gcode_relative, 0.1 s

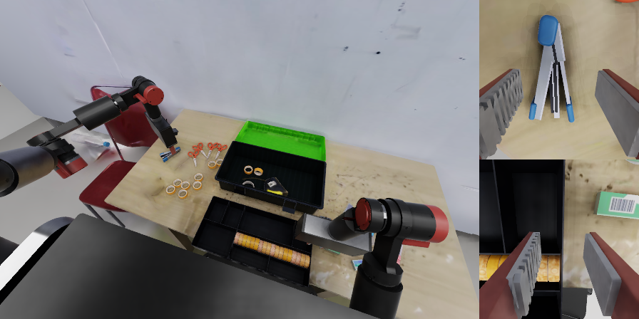R 318 -131 83, 14 0 -99, 0 -100 0, 29. L 543 477 48, 1 0 -100, -55 -83 0, 47. Base. Head 18 52. Camera 106 18 660, 59 20 -78, 30 -95 -1

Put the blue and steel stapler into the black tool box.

T1 G91 G1 X0.0 Y0.0 Z0.0 A0.0 B0.0 C0.0 S28.4
T2 G91 G1 X0.8 Y-0.6 Z-2.1 A0.0 B0.0 C-0.1 S46.4
